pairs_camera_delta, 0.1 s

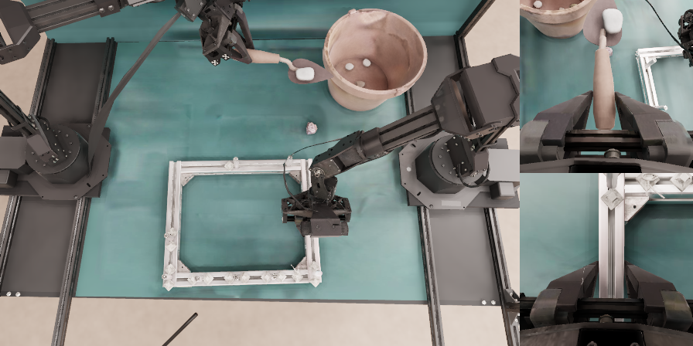R 123 143 873, 0 76 65, -100 1 -2, 30. L -22 -254 771, 64 42 65, -14 88 -45, 27. Camera 895, 1 -31 -95

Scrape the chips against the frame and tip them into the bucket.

R: position x=+0 y=+0 z=+0 rotation rx=-0.1 ry=+0.0 rz=-0.1 grip=-30 | L: position x=+49 y=-37 z=-4 rotation rx=+6.7 ry=-2.0 rz=-1.2 grip=-10
